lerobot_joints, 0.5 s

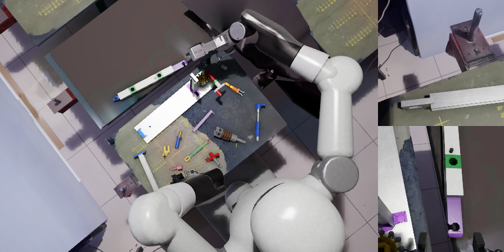R joints 94 43 -106 -60 54 8 54, 591 -171 104, 27 62 -74, 96 -22 16, 50. L joints -121 1 142 -126 88 -64 -3, 256 198 12, 19 50 -84, 94 -35 0, 24. Camera 329 67 1302, 6 -5 -100, -63 -77 0
{"right_j1.pos": 93.7, "right_j2.pos": 43.0, "right_j3.pos": -106.0, "right_j4.pos": -59.5, "right_j5.pos": 53.7, "right_j6.pos": 8.1, "right_j7.pos": 54.3, "right_grip.pos": 72, "left_j1.pos": -121.0, "left_j2.pos": 0.6, "left_j3.pos": 141.9, "left_j4.pos": -125.9, "left_j5.pos": 87.8, "left_j6.pos": -64.1, "left_j7.pos": -3.0, "left_grip.pos": 34}

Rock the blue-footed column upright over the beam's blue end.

{"right_j1.pos": 89.7, "right_j2.pos": 38.3, "right_j3.pos": -103.9, "right_j4.pos": -56.5, "right_j5.pos": 60.0, "right_j6.pos": 14.9, "right_j7.pos": 49.8, "right_grip.pos": 72, "left_j1.pos": -121.0, "left_j2.pos": 0.6, "left_j3.pos": 141.9, "left_j4.pos": -125.9, "left_j5.pos": 87.8, "left_j6.pos": -64.1, "left_j7.pos": -3.0, "left_grip.pos": 33}
